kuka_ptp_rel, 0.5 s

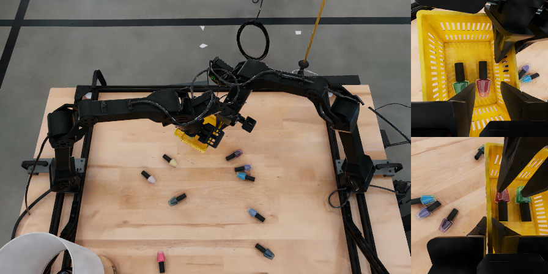R joints -31 123 101 -58 -35 -90, 152 -28 111, -42 41 -81, 50 85 17, 2. L joints 16 113 96 -52 -5 -39, 130 22 135, 18 -32 -93, -58 -80 16, 32. Camera -294 1 1034, 41 1 -91, 0 -100 -1

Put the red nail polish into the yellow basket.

R: GRIP(0.0)
L: PTP_REL {A1 0.00, A2 0.43, A3 7.14, A4 -6.69, A5 0.00, A6 -0.05}
L: GRIP(32.3)
